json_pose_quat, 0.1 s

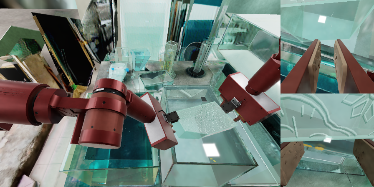R 612 -320 303, 16 -3 -99, 94 32 15, 54. L 553 -104 298, 22 -54 -81, -96 -27 -8, 13. Base. Head 0 44. Camera 317 -3 688, 72 -1 -69, 0 -100 1
{"right": {"position": [0.612, -0.320, 0.303], "rotation": [0.077, 0.583, 0.808, 0.035], "gripper": 0.054}, "left": {"position": [0.553, -0.104, 0.298], "rotation": [0.153, 0.750, -0.585, 0.268], "gripper": 0.013}, "base": [0.000, 0.000, 0.000], "head": [0.000, 0.766]}

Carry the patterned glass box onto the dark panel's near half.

{"right": {"position": [0.611, -0.319, 0.302], "rotation": [0.076, 0.583, 0.808, 0.036], "gripper": 0.053}, "left": {"position": [0.554, -0.106, 0.299], "gripper": 0.011}}
